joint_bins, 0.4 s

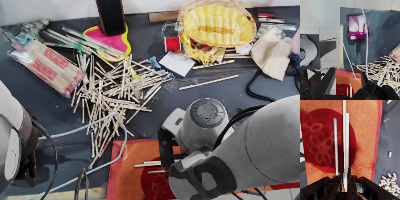R joints 72 1 -43 -169 3 169 -64, 286 -106 23, 0 0 -100, 100 0 0, 10. L joints -2 -57 1 -165 0 107 -92, 255 254 273, 0 -1 -100, 100 0 0, 88. Camera 30 29 1027, 41 -3 -91, -8 -100 0

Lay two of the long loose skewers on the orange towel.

125 116 120 128 94 119 151 64 128 128 128 128 128 128 128 255
